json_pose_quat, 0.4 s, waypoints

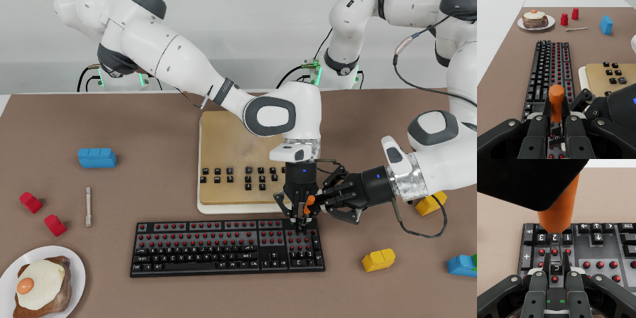R 686 150 69, 74 -1 -68, -1 -100 0, 16. L 688 159 190, 0 -86 -50, -100 0 0, 14. Camera 1059 -31 876, -58 4 -81, 4 100 2
{"right": {"position": [0.686, 0.150, 0.069], "rotation": [0.003, 0.915, -0.004, 0.403], "gripper": 0.016}, "left": {"position": [0.688, 0.159, 0.190], "rotation": [0.353, 0.611, -0.614, 0.352], "gripper": 0.014}}

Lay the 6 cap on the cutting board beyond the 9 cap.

{"right": {"position": [0.686, 0.151, 0.067], "rotation": [0.001, 0.915, 0.000, 0.405], "gripper": 0.011}, "left": {"position": [0.686, 0.161, 0.188], "rotation": [0.350, 0.616, -0.613, 0.349], "gripper": 0.000}}
